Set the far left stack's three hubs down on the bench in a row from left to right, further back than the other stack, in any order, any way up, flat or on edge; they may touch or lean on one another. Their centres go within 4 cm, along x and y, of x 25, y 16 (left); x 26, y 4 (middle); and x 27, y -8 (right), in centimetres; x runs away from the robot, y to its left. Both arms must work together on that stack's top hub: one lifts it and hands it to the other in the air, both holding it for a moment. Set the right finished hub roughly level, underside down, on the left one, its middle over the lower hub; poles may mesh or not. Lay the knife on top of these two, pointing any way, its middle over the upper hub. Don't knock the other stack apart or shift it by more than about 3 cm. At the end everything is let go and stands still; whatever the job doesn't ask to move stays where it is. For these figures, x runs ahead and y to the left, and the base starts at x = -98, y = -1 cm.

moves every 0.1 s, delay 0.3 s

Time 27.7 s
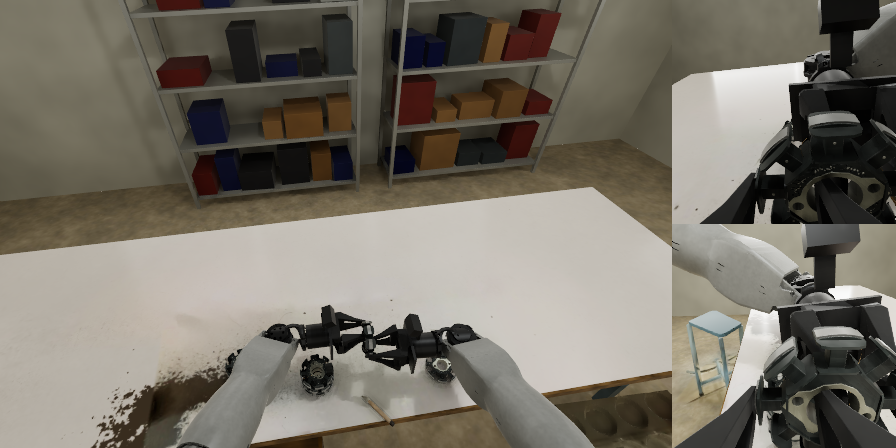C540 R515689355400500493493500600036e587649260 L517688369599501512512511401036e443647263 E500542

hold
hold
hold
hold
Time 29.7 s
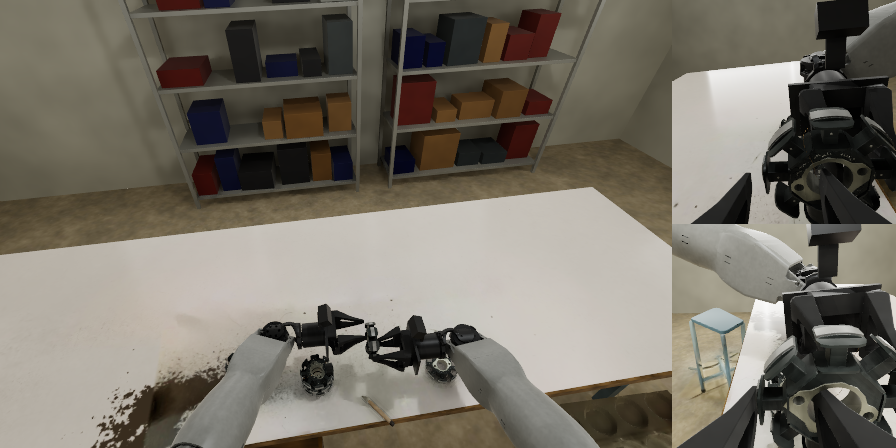C540 R520693355401509491491500600035e591647261 L510687368599504511511510401042e436646261 E500542

R513506528504503475490 L455510491494498525500
R512507528504503475490 L456510492494498525500
R513506530505503475490 L457508493494498525500
R512505531505503475490 L456508493494497525500
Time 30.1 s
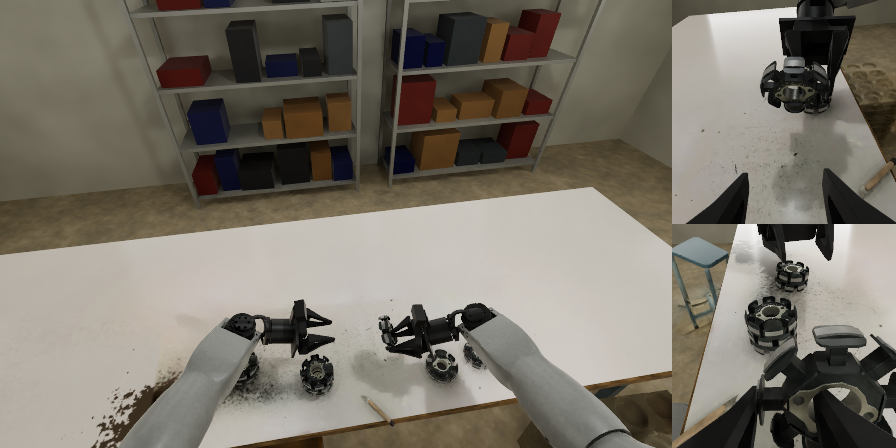C540 R528698365410543497496498600035e599643265 L490690367592536515514506401046e420643256 E500542

R512505532504503475490 L455506495495497525500
R511505532505503475490 L455504497495497524500
R511506532505503474490 L455503498495497524500
R509508530505503475490 L456504497495497525500
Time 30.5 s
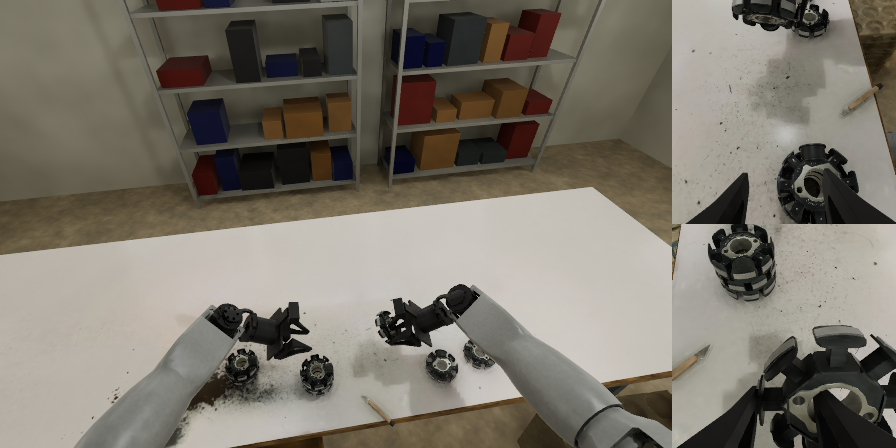C540 R531704373431572501497496600035e600638272 L476694364574566513515502401046e407637255 E500542

R505509529505503475490 L457504496495498525500
R504511528504503475490 L457503497494497524500
R505511527504503475490 L456502498495497524500
R504512526505503477490 L456502499495497524500
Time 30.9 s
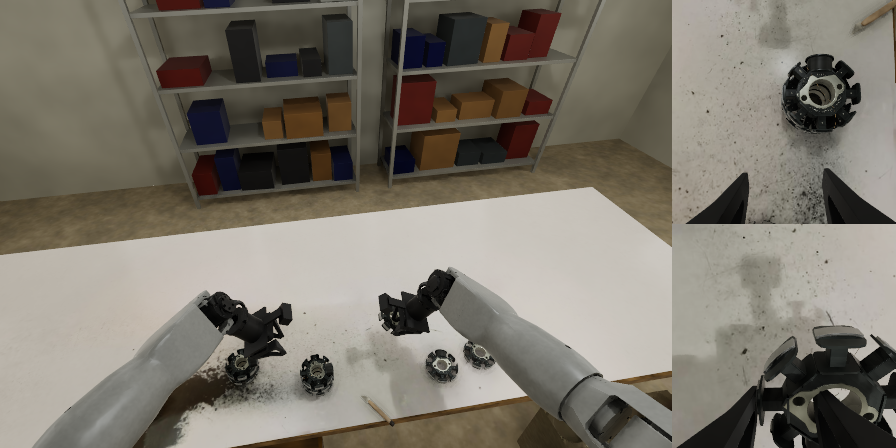C540 R536710383461592507499492600035e595633281 L459697362546588509518501402046e399630257 E500542

R504516524505502479490 L457503498495497524500
R502518517503501487490 L457512499496497520500
R500518512502501493490 L456521499497498515500
R501518507501501497490 L469530498498498508500
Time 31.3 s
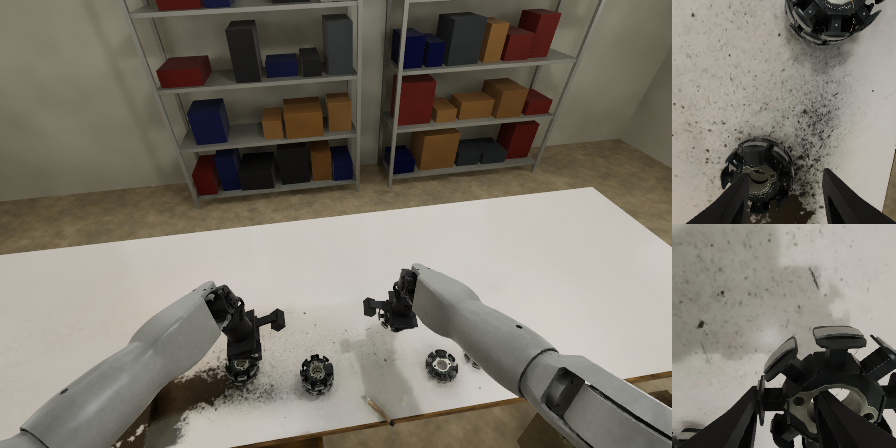C540 R538718390493599511499489599035e583629289 L444699360514599502521499402046e395624260 E500542

R504516506 L486535496498498503500
R504513505 L497530496
R503510505 L504524495e513514497
R501505506 L502514496e508509496
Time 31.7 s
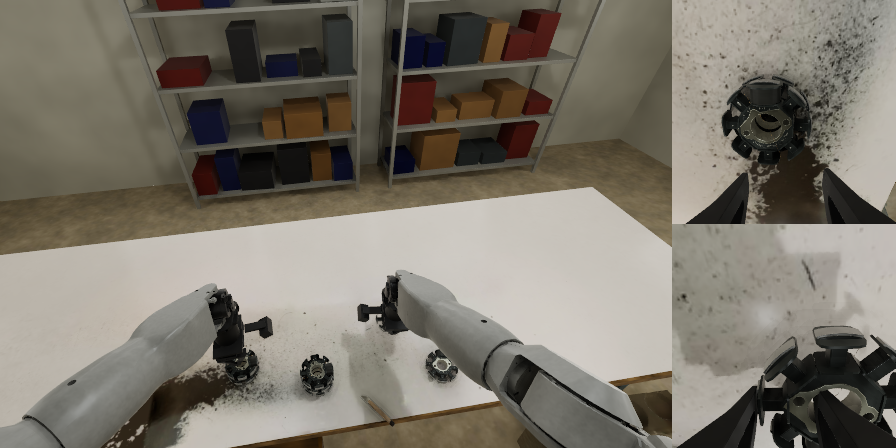C540 R537727391499599512499488599035e572627292 L431708361499600501524501403046e396623263 E500542

R501503506 L500509495
R502499506 L499504496
R502498505 L497502497
R504499504501500499514 L497502498
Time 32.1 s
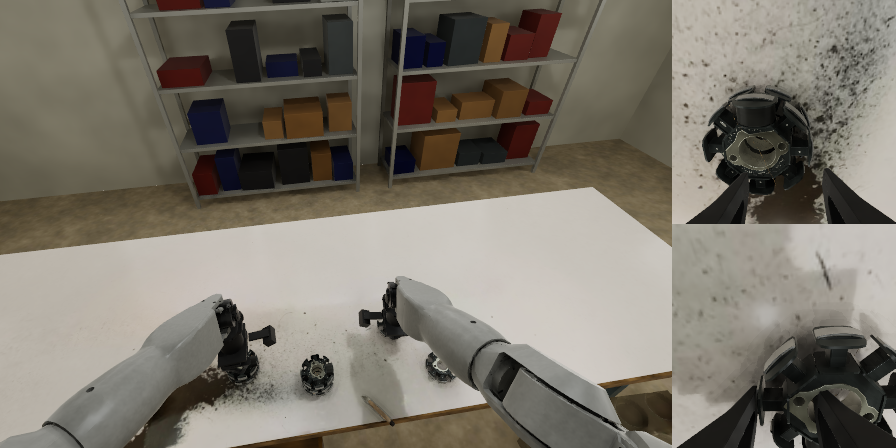C540 R537731391500599512499488599035e567627292 L434714360500600500523500403046e399626262 E500542

R504499504501500499512 L497502498
R503498504501500500511 L497501498
R504499503 L498501499
R504500501
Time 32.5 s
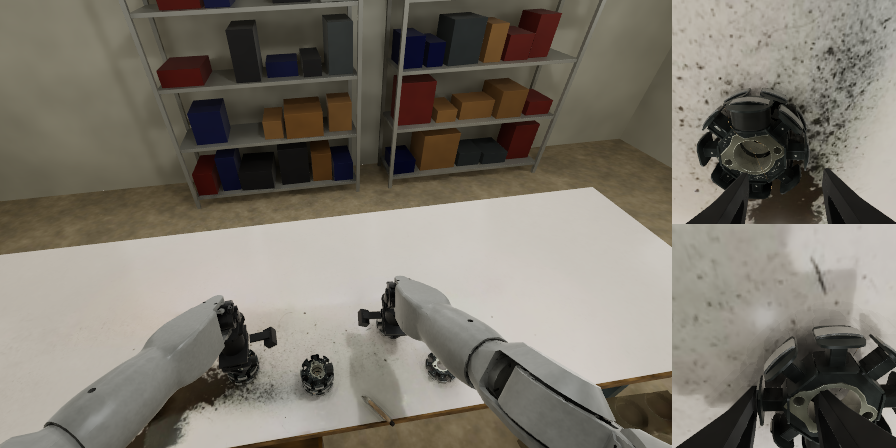C540 R537730392499599512499488599045e565626293 L433715360500600500523500403046e399627262 E500542

R503500501
R503500501
R501500501
R501492500
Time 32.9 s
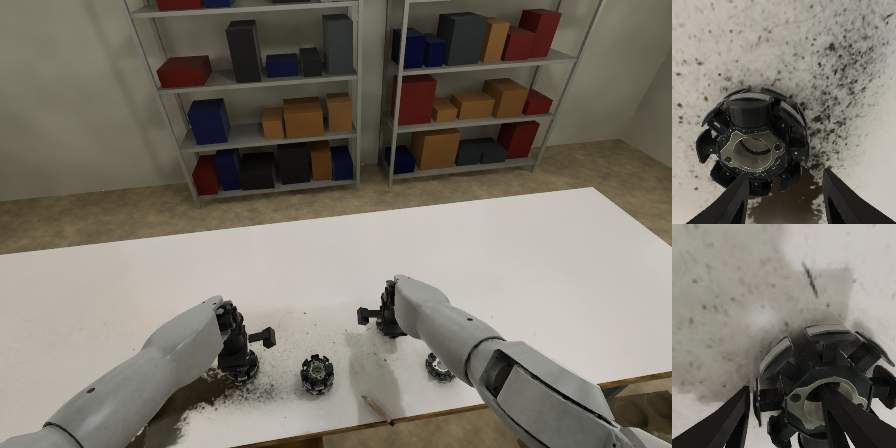C540 R537730393499599513499487599045e566626293 L433715360500600499524499403046e399627262 E500542

R501484500
R511478496
R516486495
R526484491500499499500
R536488482497497498500
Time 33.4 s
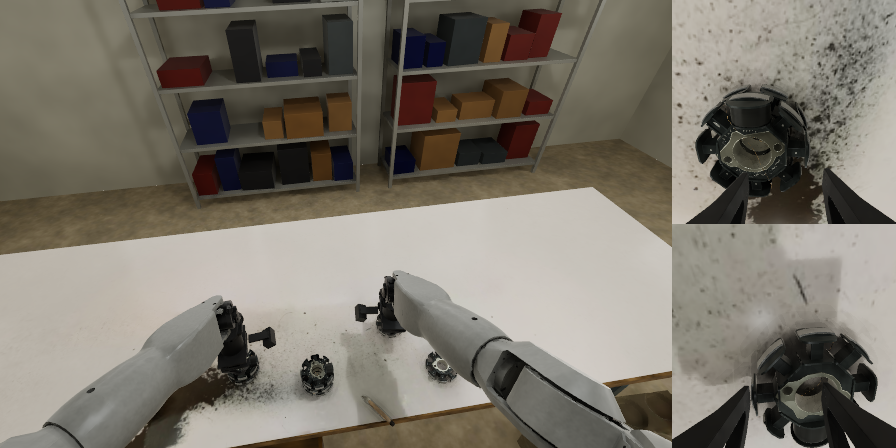C540 R535723394498599514498486599045e572627292 L433715359500600499524499403046e399627262 E500542

R532490485498496499500
R543494485498497499500
R531497487498497499500
R538496481497495499500
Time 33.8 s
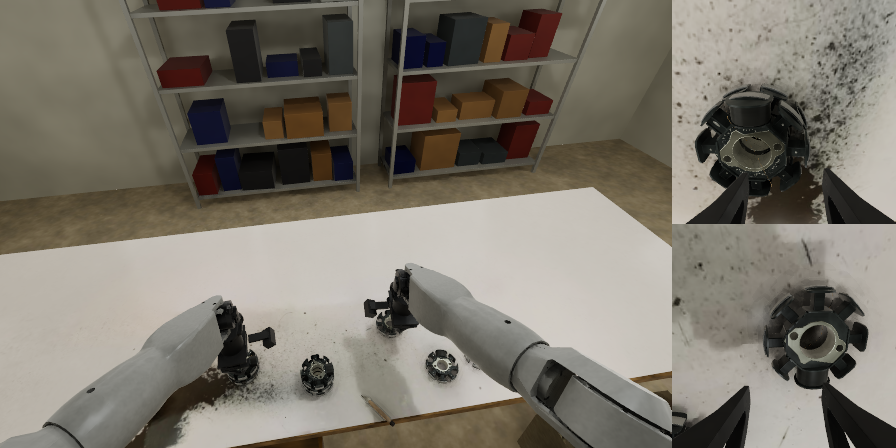C540 R545716390498599512495488599045e587628289 L433715360500600499524499403046e399627262 E500542

R549494478496494499500
R535495481497495500500
R548497481497496498500
R551494476496494499500
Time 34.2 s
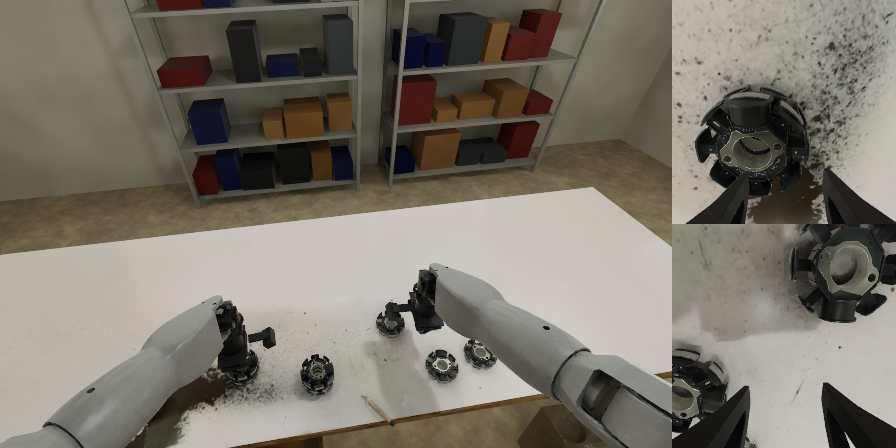C540 R557713384498600509487491599045e602627285 L433715360500600499524499403046e399627262 E500542

R555490472495492499500
R564491473495493499500
R562498474496495499500
R554504475497496499500
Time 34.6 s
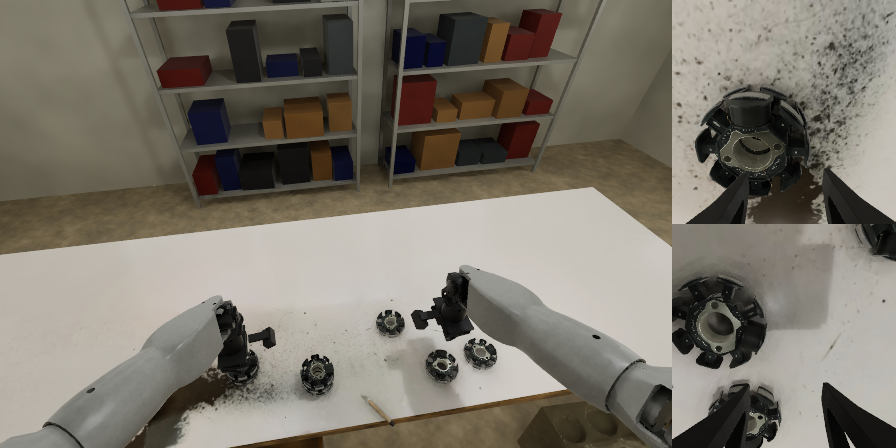C540 R575710376498600504478495597045e617625278 L433715360500600499524499403046e399627262 E500542

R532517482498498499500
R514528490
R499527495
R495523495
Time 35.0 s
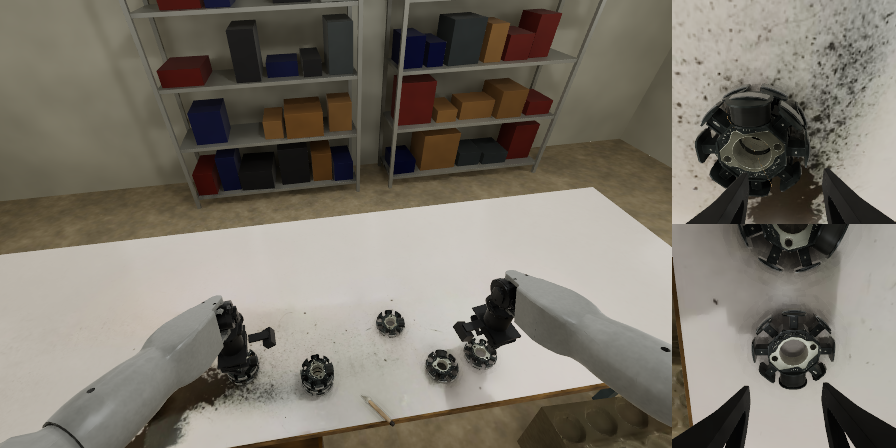C540 R597710368501600501473500596045e629621272 L433715360500600499523499403046e399627262 E500542

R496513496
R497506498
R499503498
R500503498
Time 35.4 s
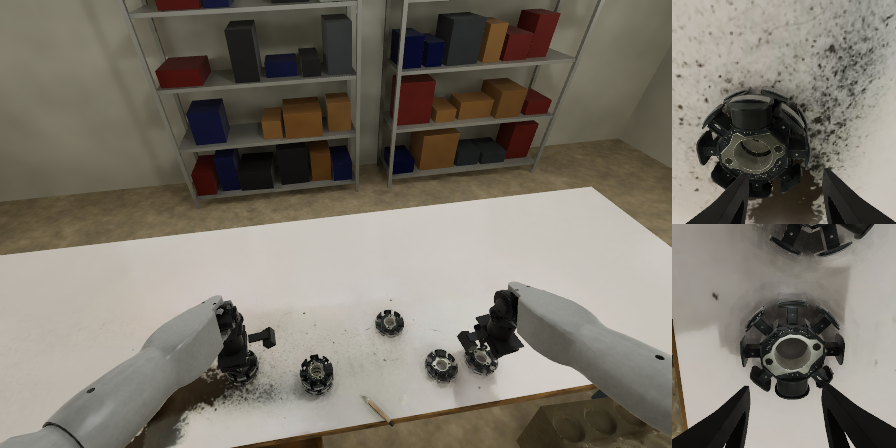C540 R597718368500600500473500596045e628623271 L433715360500600499524499403046e399627262 E500542

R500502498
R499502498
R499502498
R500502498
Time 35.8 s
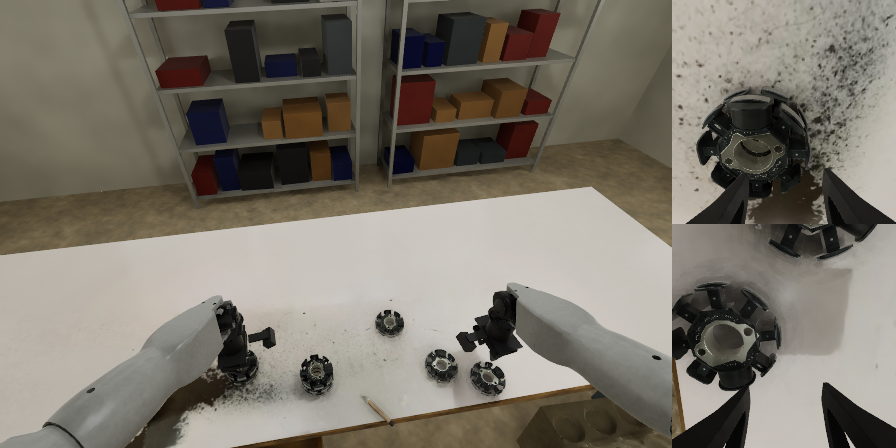C540 R597718368500600500473500596045e627623271 L433715360500600499524499403046e399627262 E500542

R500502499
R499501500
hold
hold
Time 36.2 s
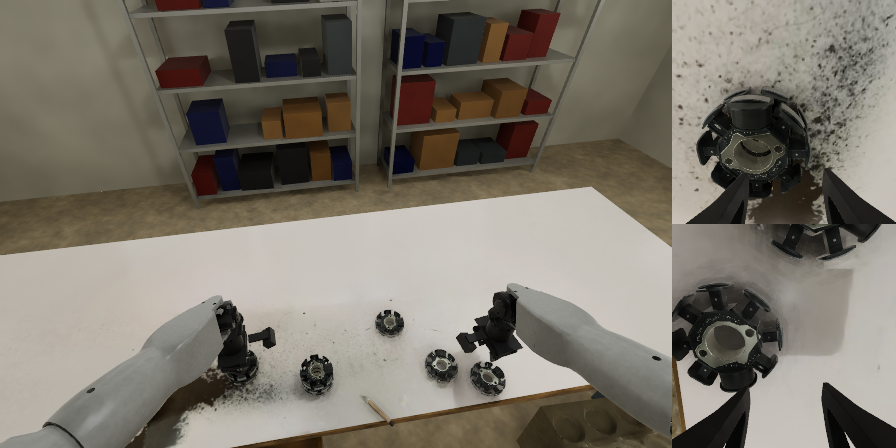C540 R597719367500600500473500596046e627624271 L433715360500600499524499403046e399627262 E500542

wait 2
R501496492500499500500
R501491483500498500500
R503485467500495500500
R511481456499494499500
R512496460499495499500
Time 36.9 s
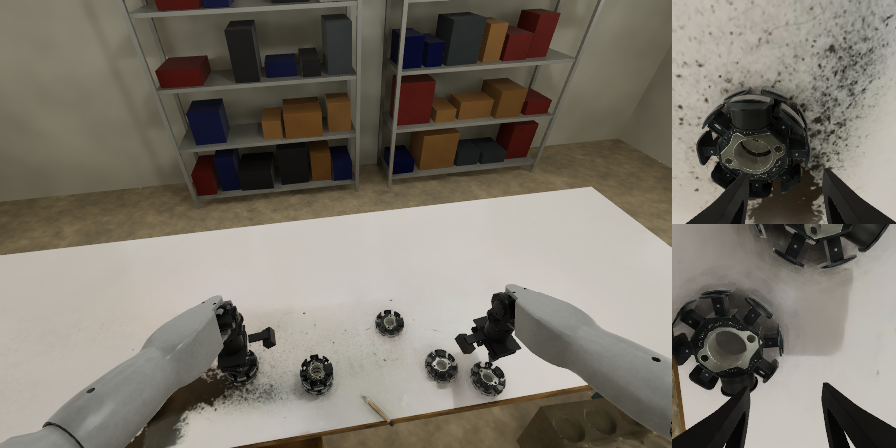C540 R594717365499600501470499595046e630623268 L433715359500600499524499403046e399627262 E500542

R510511469499497499500
R505520483
R499520491
R499511500
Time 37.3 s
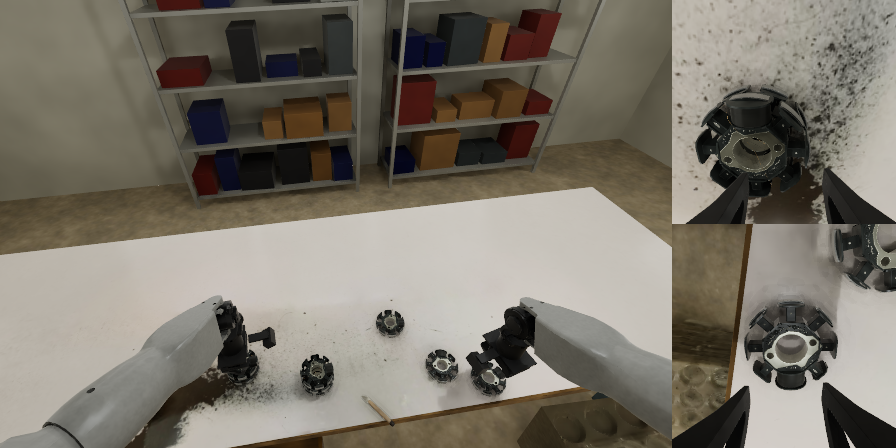C540 R598715352500600500464500593046e639621260 L433715360500600499524499403046e399627262 E500542

R500504501
hold
hold
hold
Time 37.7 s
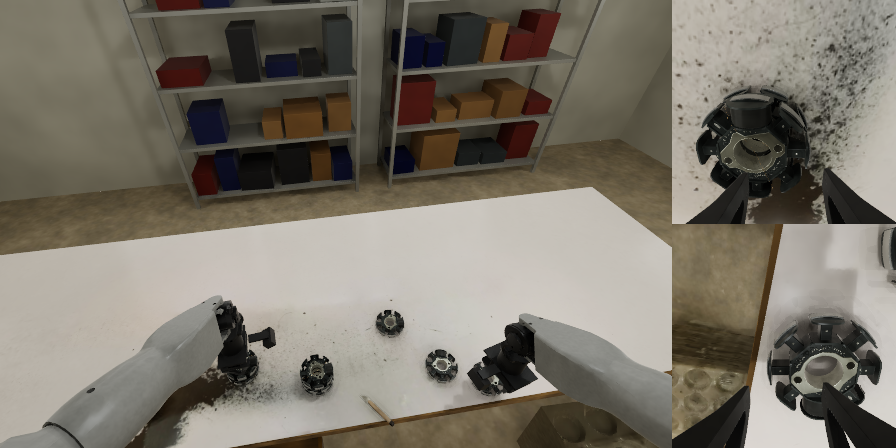C540 R598721348500600499463501593046e638622259 L433715360500600499524499403046e399627262 E500542

R502505502 L499506498
R504511504 L499513497
R503515503 L499518497
R500516501 L502519498
R498515500 L504516499
R498514499 L503513500
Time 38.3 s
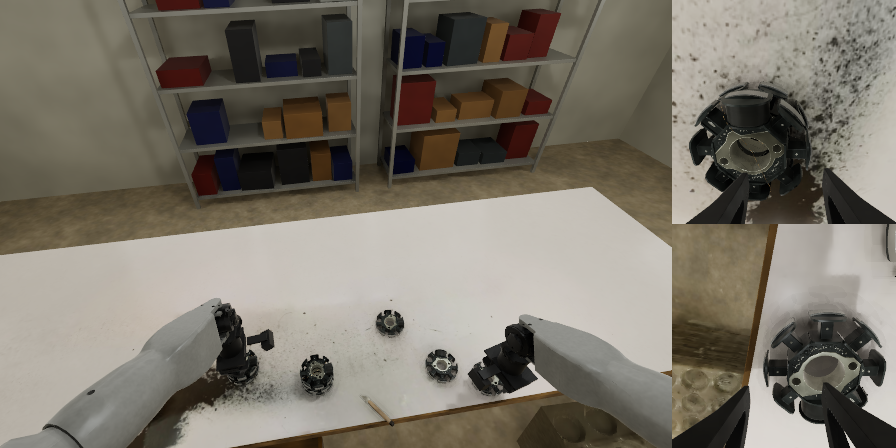C540 R599724350500600499464501593046e637623259 L431718359499600499524499403046e400627262 E500542

R499510500 L501511500
R499508499 L501509500
R500505499 L502505501
R500503499 L501502501
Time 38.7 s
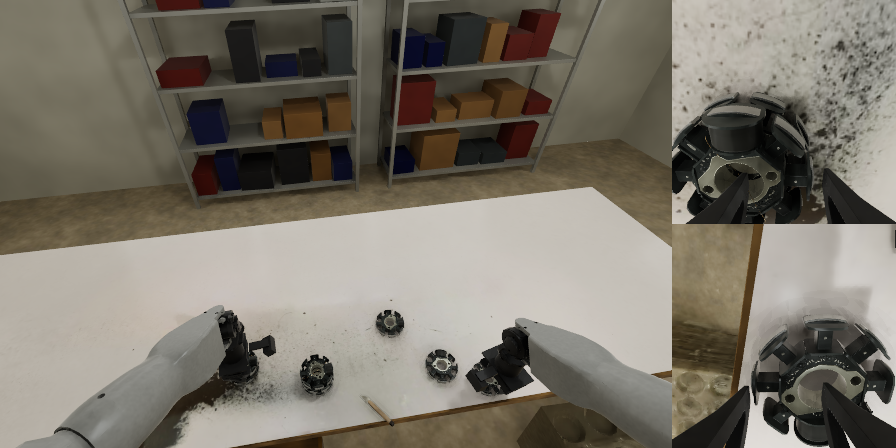C540 R599728351500600500464500593046e634625260 L431724359500600499524499403046e403629262 E500542

R500501498500500500472 L501500501500501500472
R500501498500500500472 L500500501500501500472
R500501499500500500483 L499500501500500500483
R500501498500500500485 L500500501500500500483
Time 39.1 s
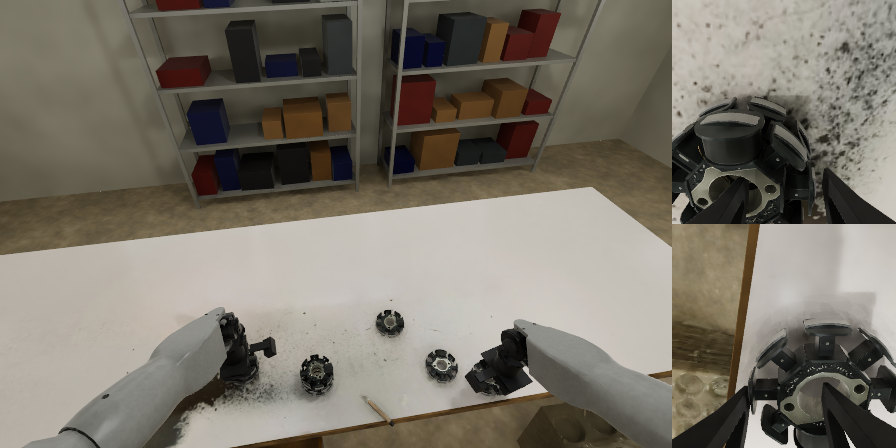C540 R599730351500600499464501593036e633626260 L432725359500600499524499403036e404630262 E500542

R500501498500500500485 L500500500500500500483
R501501499500500500485
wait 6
R500492499 L500491501
R500483499 L500482501
R488472504500501500490 L518477508
R482464512501503500490 L532475517502502500490
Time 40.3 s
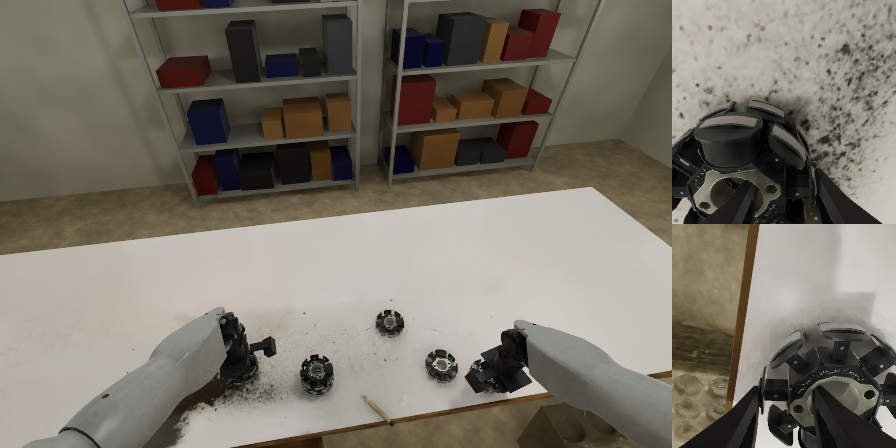C540 R598729351500600500463500593034e634625260 L432724359500600499524499403036e404630263 E500542

R470465521503504501490 L550478530505504500490
R464469525503505502490 L567484534506507499490
R462477522502505502490 L570492532506507499490
R459482518502503502490 L565496529505507499490
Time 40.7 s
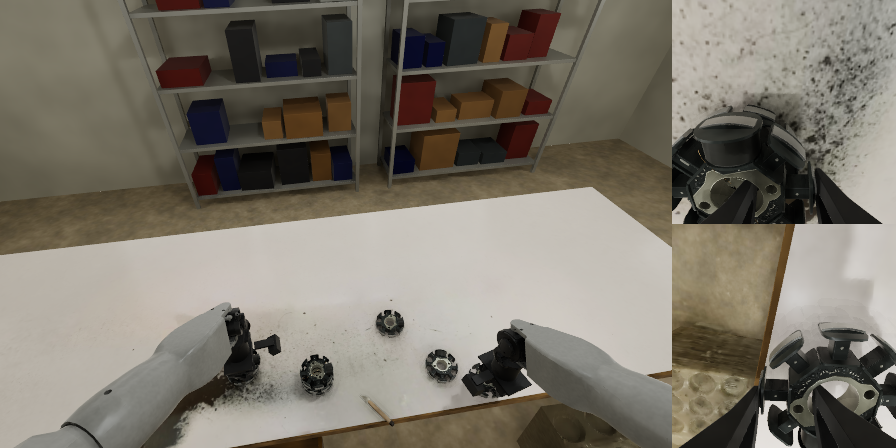C540 R593722348501600497465503594034e634625260 L439719361498600499522499402036e407630266 E500542

R462485517502503501490 L558497527504506499490
R467487517502503501490 L554497527504506500490
R472493517502502501490 L551494529505505500490
R476499516 L549493528505505499490
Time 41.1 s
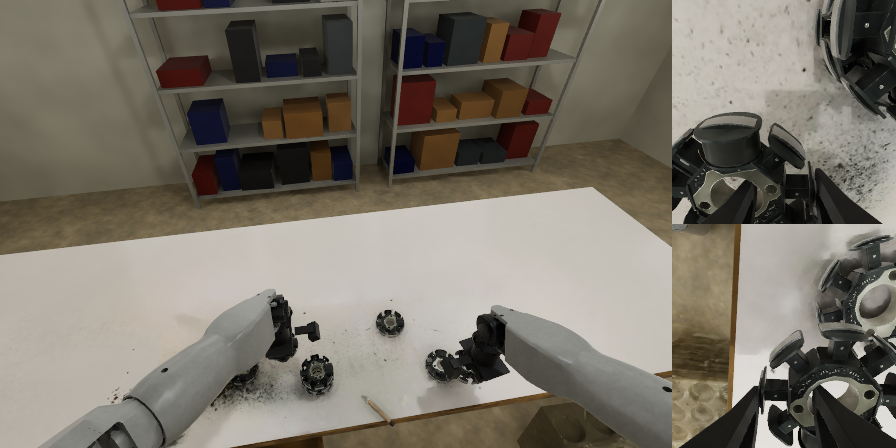C540 R580718353500600498471502596034e629626264 L464720370499600503513503401035e420632275 E500542

R485505513 L548494525505505499490
R490507510 L545496522504505500490
R495507509 L541498521503505500490
R498506508 L540498520503504499490
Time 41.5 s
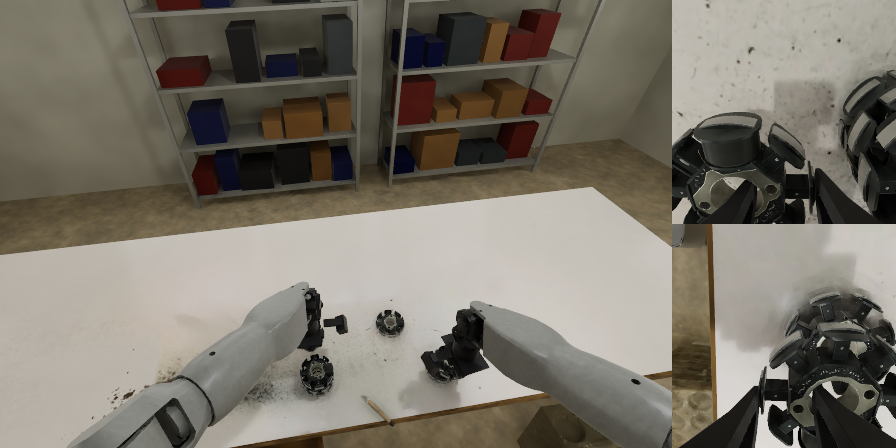C540 R571719355500600498472502596034e624629267 L481720379499600509506509401035e435632282 E500542

R498504506 L536498519504503499490
R498502505 L532500517503503500490
R499500505 L529504514
R500498505 L526505514
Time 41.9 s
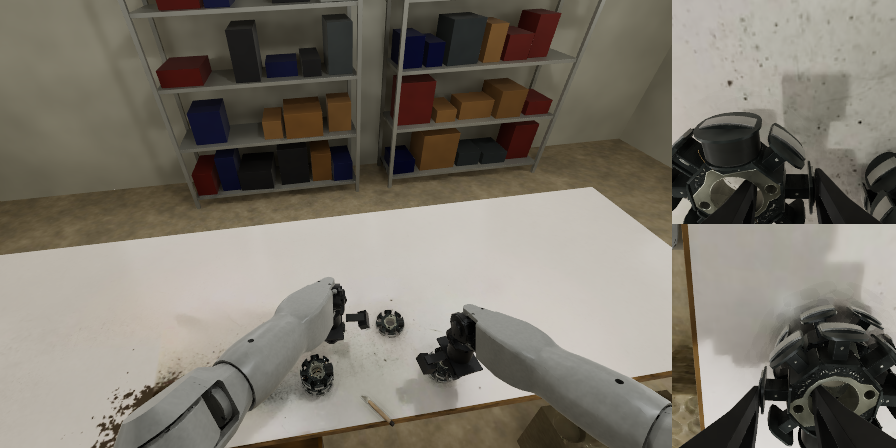C540 R570723357500600499473501596034e621630268 L494722385499599512501512401035e449631287 E500542

R500496505501501500514 L519507511
R500496505501501500514 L514509508
R499495505500500500512 L508509505
R500496505 L504508504
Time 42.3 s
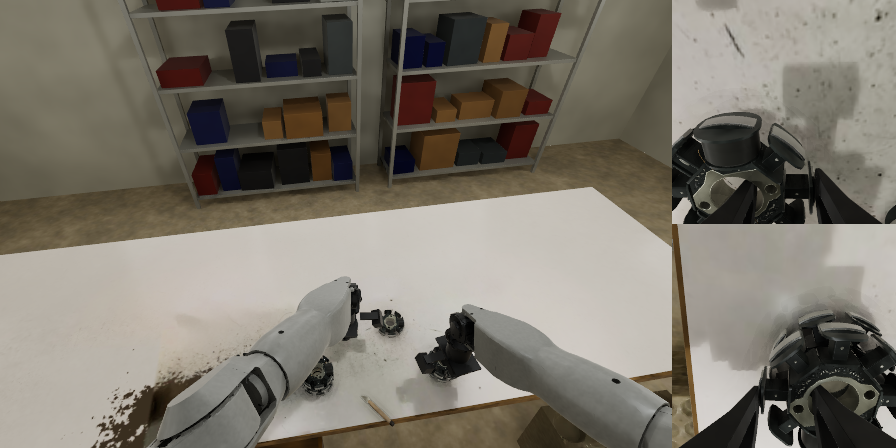C540 R570723358500600500473500596035e620631269 L502726388498599513499513401035e461629290 E500542

R499489504 L504504504
R499481503 L505500506
R489473498501505503500 L504500503
R482469494502510505500 L503499502
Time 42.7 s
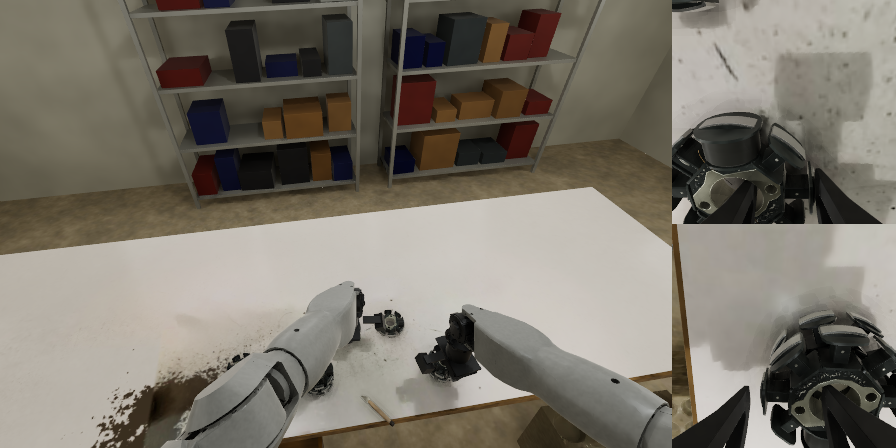C540 R570723357500600499473501596045e620630269 L503730389498599513499513401035e469627291 E500542

R475478487503516508500 L502499501501500499514
R470492479502520511500 L501499500500500499512
R468504473501521512496 L501499501500500499510
R467506472500521512500
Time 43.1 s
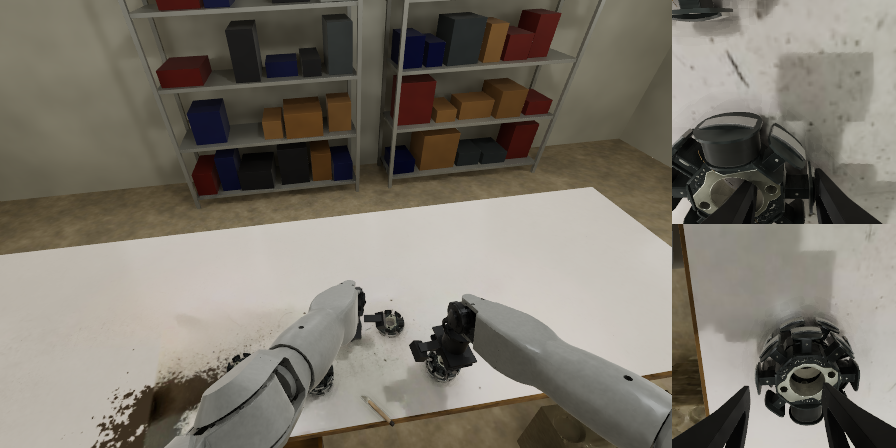C540 R563710359493600504487495599045e622631265 L504730390499599514499514401036e471627292 E500542

R465503476501521512500 L501491500
R461500478502521512500 L500483500
R460501476502520512500 L489477498
R473504479500511508500e477523468 L483484496
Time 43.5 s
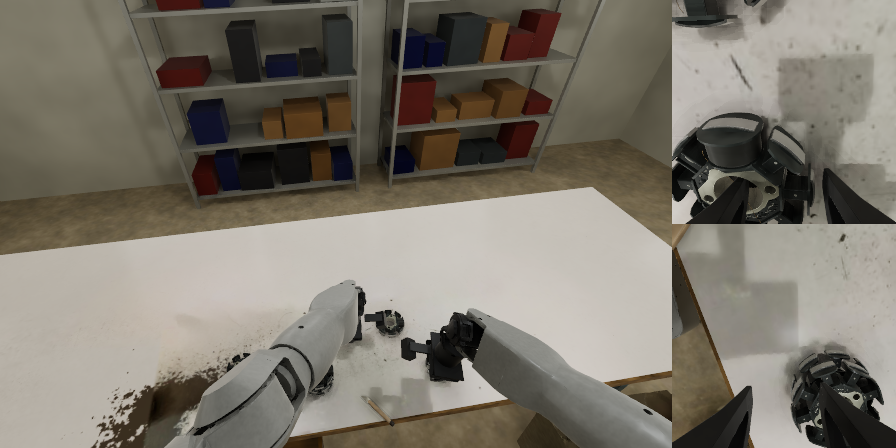C540 R552710351480597513519491598042e620638254 L505729390500599514499514401046e468627292 E500542

R472504479499512509500e471525464 L472484491
R469501482501518511500 L461488485498501501500
R474499487501513509500 L465491487
R468502479500513510500e461521461 L455494486498502502500
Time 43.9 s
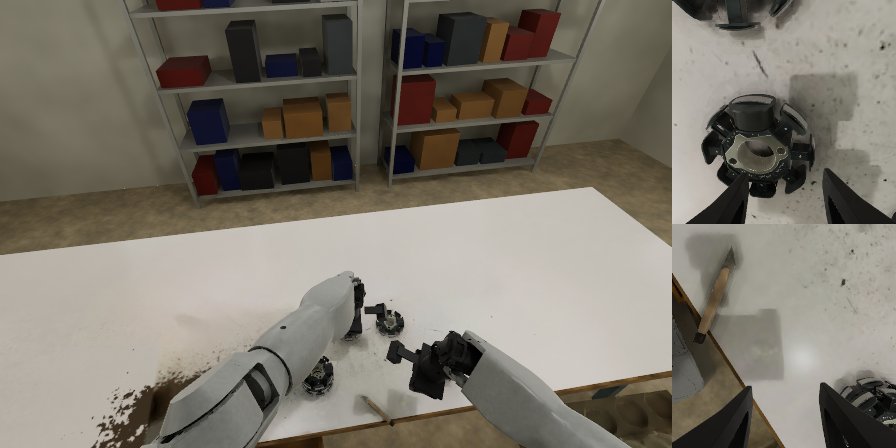C540 R542711345472594520541493591042e612648241 L502720389501599514500514401046e456629290 E500542

R480503485499510506500 L468497487
R473504485501514508500e456517463 L464495484498503500500
R476505486500508506500 L472497489
R471504486501512508500e452513464 L460495482498502500500
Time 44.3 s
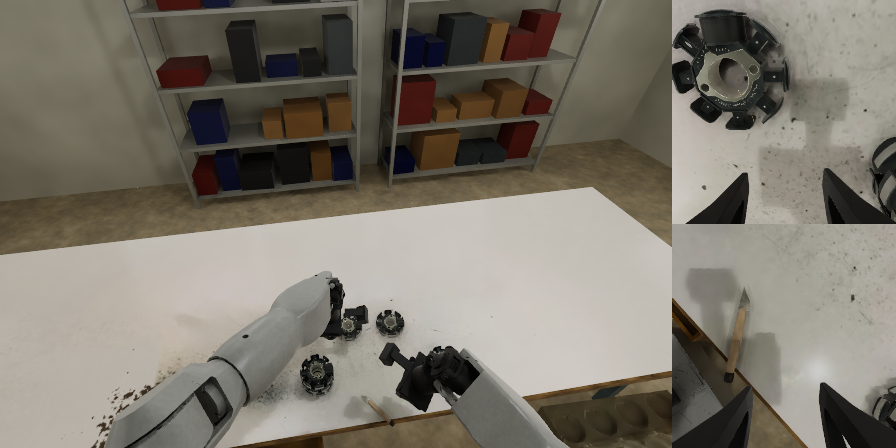C540 R534710342467590530559495581042e600654230 L488716384500599511497511401046e440630286 E500542

R474517485500508506500 L447495478497503501500
R485516491500506504500e469506479 L459496482498502501500
R486522490499501503500 L450496483498501502500
R494520497 L449493479497503501500
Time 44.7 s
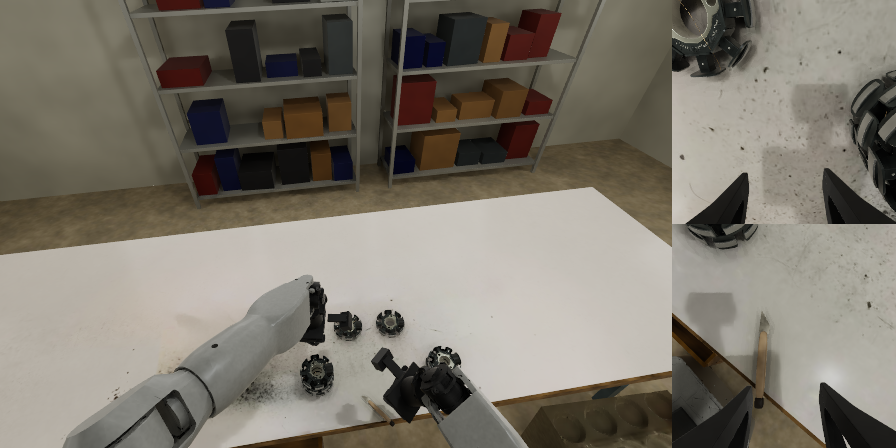C540 R528712340466586537570497572042e589658220 L477714377502600508492509401046e427630281 E500542

R501519502 L443491473496505500500
R502510501 L431492474496503501500
R501502501e491501498 L429492473496502501500
R499498502e489501497 L438497475497502501500
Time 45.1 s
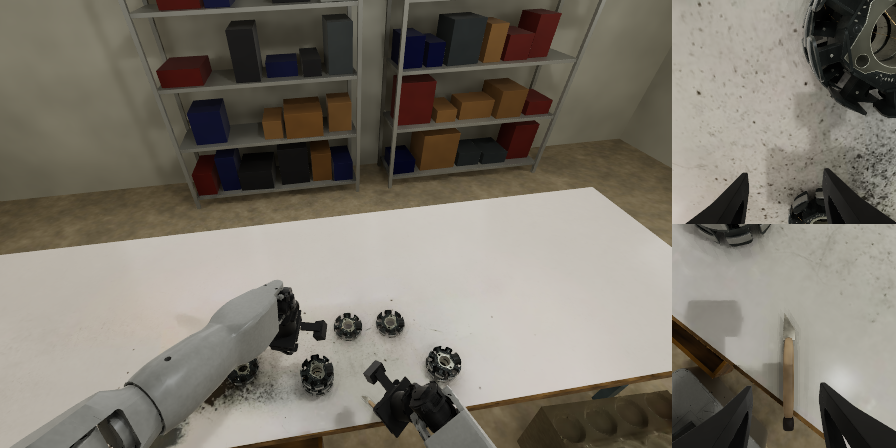C540 R523721336464586535570500572042e581660216 L459712370501600505488505401046e411626274 E500542

R496497502 L446502476498502501500
R495500498 L465516483
R498500498 L483527490
L498527496e512513497
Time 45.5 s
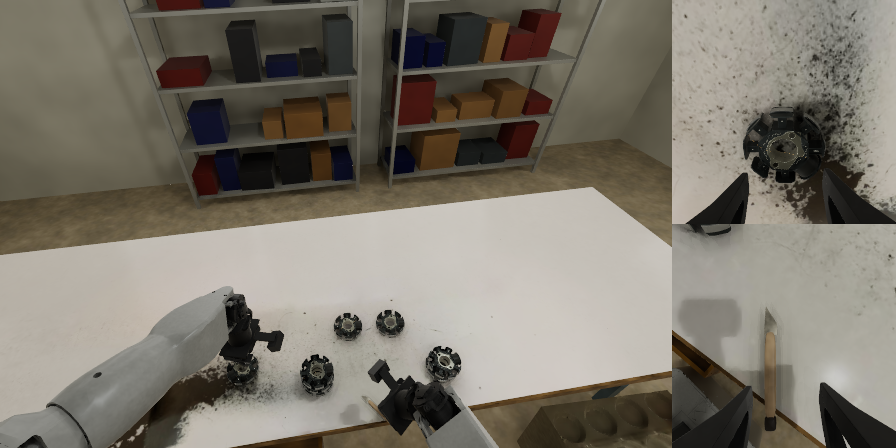C540 R525721337465586536571499571042e579660216 L433710361500600501486501401046e397622266 E500542

Re490501497 L504524496e513513499
Re490501497 L506515496
L503505499
R498500500
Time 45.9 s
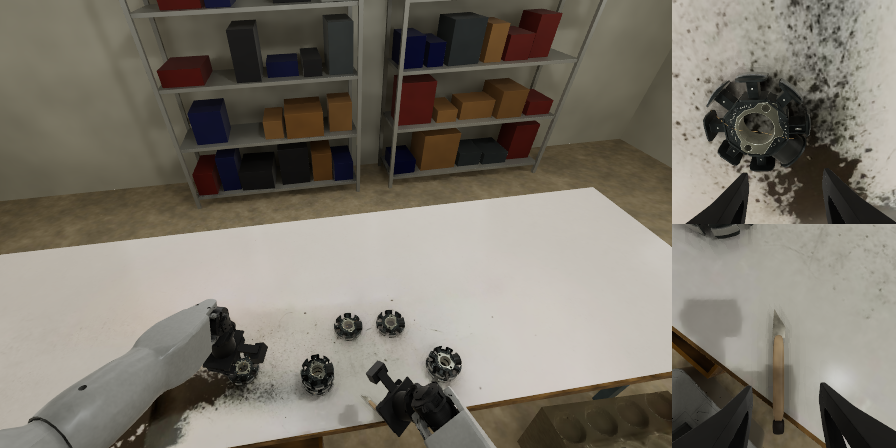C540 R524721337464586536570499572042e578660215 L429719358499600500485500401046e396623263 E500542

hold
hold
hold
hold
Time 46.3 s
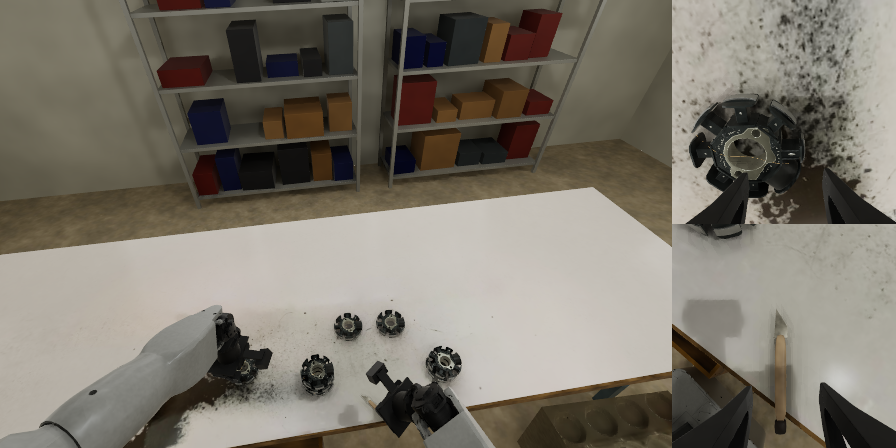C540 R524721337464586536570500571042e576660215 L430721358500600500485500401046e398625263 E500542

hold
hold
hold
hold
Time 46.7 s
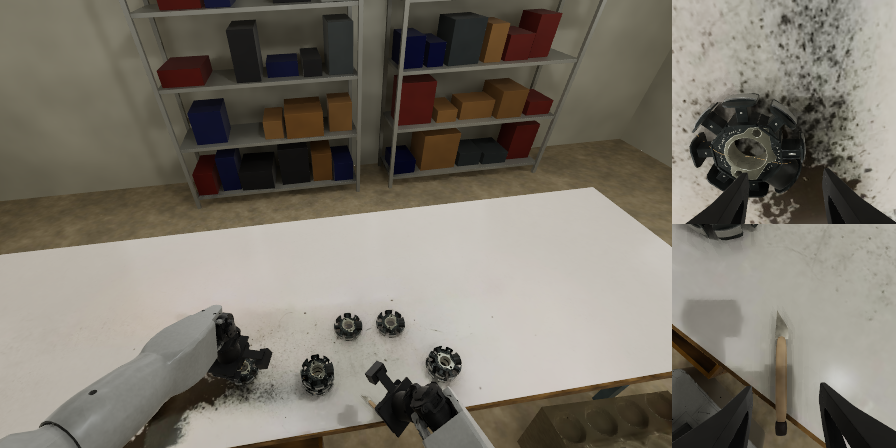C540 R524721337464586536570499571042e576660215 L430720358500600500484500401046e398625263 E500542

hold
R498505501 L499506501
R496511502 L499513501
R494517502 L499519500
R494518501498500500500 L503519500
R495515502e485500504 L504518499
R497512503e486500502 L503516498
R497509501 L502513497
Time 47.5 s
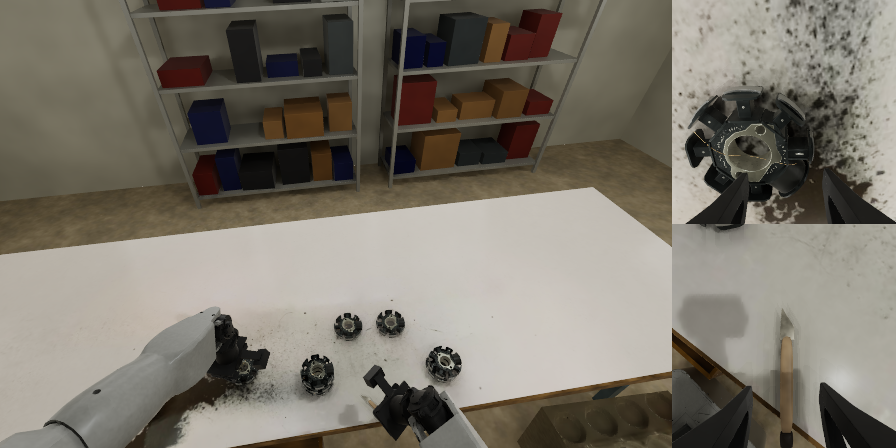C540 R522727336464587535570501571042e573660215 L428725360500600501485501401046e400626264 E500542

R498508499 L502511498
R499505500500500500490 L501507498
R499504500500500500490 L501504498
R499502501500500500484 L501503498499500500472
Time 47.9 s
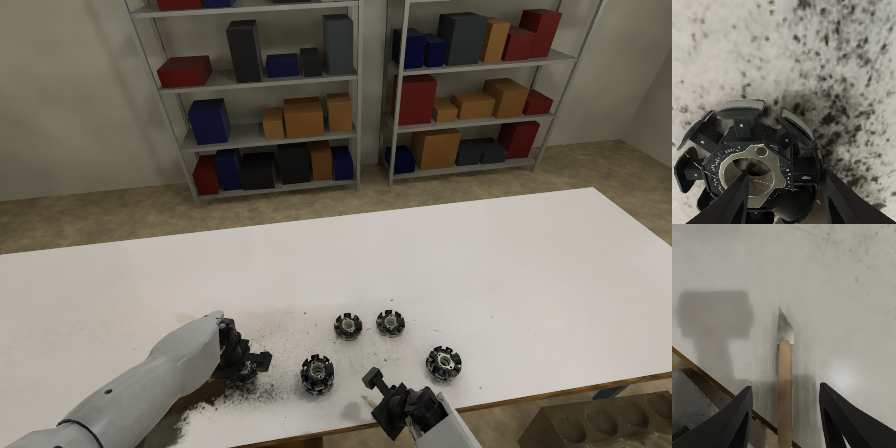C540 R522731337464587534570501571042e570661216 L429729360500600501485501401046e403628265 E500542

R499502501500500500489e493500499 L501503498500500500472
R500503501500500500489e492500499 L501503498500500500484
R499503500500500500495 L501502498500500500486
R499502499 L500502498500500500486
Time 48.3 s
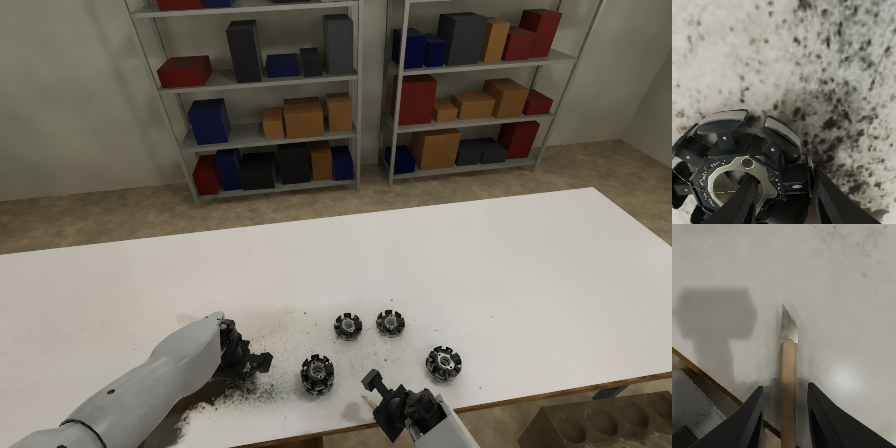C540 R521732337463587534569501572021e569661216 L429729360501600501485501401033e403628265 E500542

L500502498500500500486
R500502499 L500502498
R500502499 L500502498
L501501499
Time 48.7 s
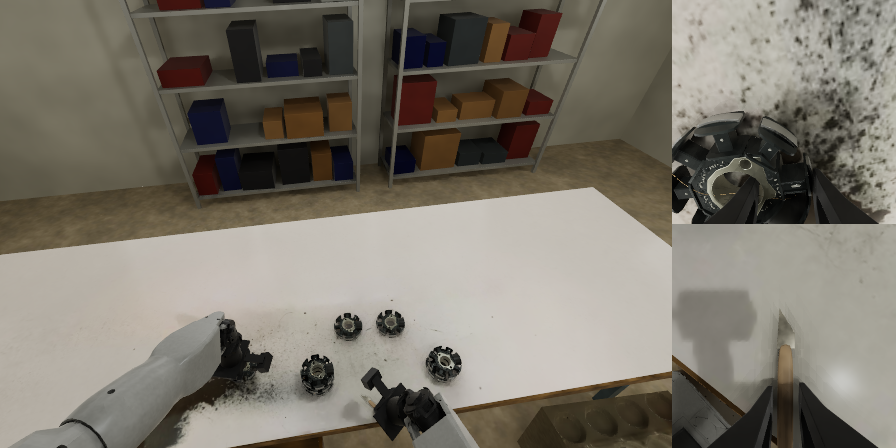C540 R521732338463586535570501572017e567661216 L429729360500600501485501401033e403628265 E500542

R501502499500500500484
R501502499500500500484 L501502498
R501501500500501499488 L500501499
R501501500500501499489
R501501500500500500489
hold
